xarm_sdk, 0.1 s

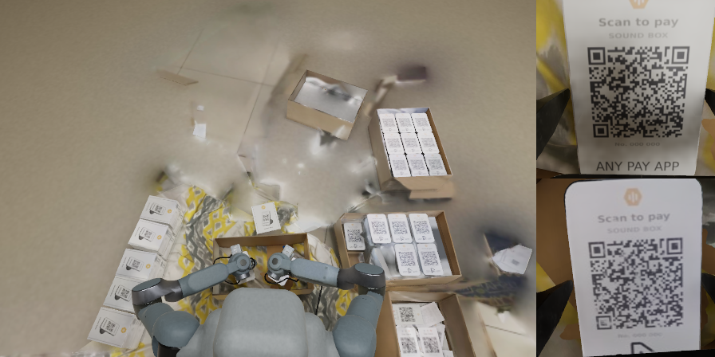R 342 -64 53, 15 -8 -98, -48 -88 0, 101. L 334 140 51, 16 6 -99, 36 -93 0, 101. Camera 27 -15 1568, 48 3 -88, 5 -100 -1
right.set_servo_cartesian([342.2, -63.9, 52.8, -180.0, -10.2, -28.8])
right.set_gripper_position(850)
left.set_servo_cartesian([333.7, 140.2, 50.9, 180.0, -9.6, 21.3])
left.set_gripper_position(850)

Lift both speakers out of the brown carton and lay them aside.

right.set_servo_cartesian([342.0, -64.1, 38.5, -180.1, -10.2, -28.9])
right.set_gripper_position(833)
left.set_servo_cartesian([335.3, 140.1, 36.7, 180.1, -9.8, 21.4])
left.set_gripper_position(836)
